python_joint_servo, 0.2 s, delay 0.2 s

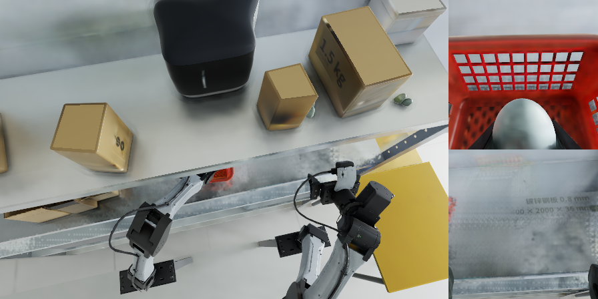R joints -42 39 64 -68 -33 -25, 188 -356 222, 82 -1 -57, -3 -100 -3, 98. L joints -44 121 88 -3 -32 -21, 471 -19 55, 86 -9 -50, -11 -99 -1, 36. Camera 50 1 983, 35 -7 -93, -20 -98 0
right.servo_j([-0.740, 0.681, 1.122, -1.182, -0.581, -0.431])
right.gripper.move(0.098)
left.servo_j([-0.766, 2.111, 1.532, -0.058, -0.564, -0.366])
left.gripper.move(0.036)

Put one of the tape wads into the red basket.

left.servo_j([-0.744, 2.145, 1.555, -0.056, -0.533, -0.346])
left.gripper.move(0.000)
